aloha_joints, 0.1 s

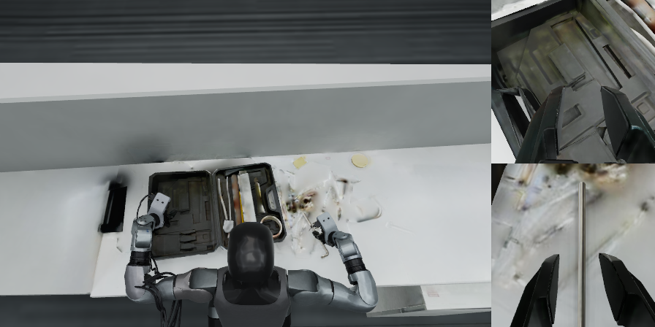R joints 6 -70 -14 -19 51 48 29, 233 -267 54, 49 28 -82, 46 -89 -3, 34. L joints 7 79 40 -11 -53 57 -42, 269 298 147, 64 -32 -69, -43 -90 1, 31. Camera -117 32 1144, 51 0 -86, 2 -100 2
[0.123, 1.378, 0.702, -0.200, -0.933, 0.997, -0.734, 0.38, 0.111, -1.225, -0.240, -0.336, 0.894, 0.834, 0.509, 0.42]

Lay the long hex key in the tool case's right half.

[0.123, 1.378, 0.702, -0.200, -0.933, 0.997, -0.734, 0.37, 0.134, -1.229, -0.238, -0.301, 0.861, 0.808, 0.525, 0.42]
